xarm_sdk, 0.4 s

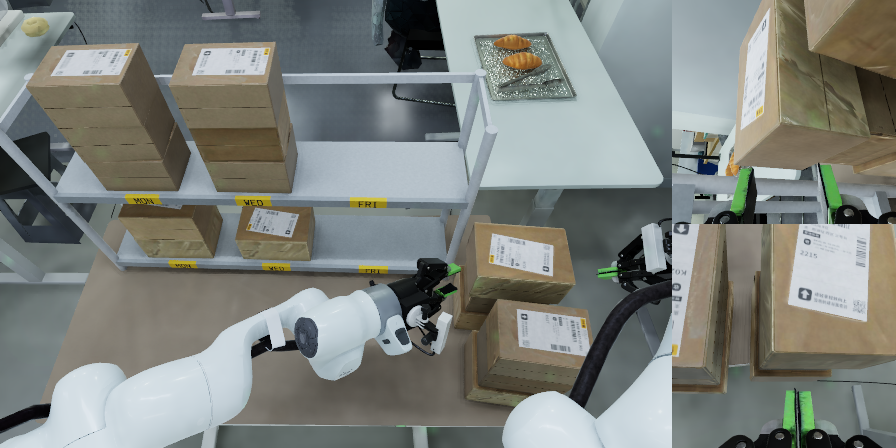R 405 -689 325, 27 56 -78, 96 -11 26, 0. L 412 -394 299, 48 -82 -33, -50 6 -86, 41. Camera -7 -210 1118, 56 6 -82, 2 -100 -6
right.set_servo_cartesian([405.3, -688.5, 325.0, 161.8, -35.0, 94.0])
right.set_gripper_position(4)
left.set_servo_cartesian([412.0, -393.6, 298.6, -110.8, -22.4, -141.5])
left.set_gripper_position(427)

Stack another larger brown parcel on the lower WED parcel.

right.set_servo_cartesian([430.8, -678.3, 252.1, 161.8, -34.5, 94.4])
right.set_gripper_position(9)
left.set_servo_cartesian([459.1, -414.7, 240.2, -110.5, -22.4, -142.2])
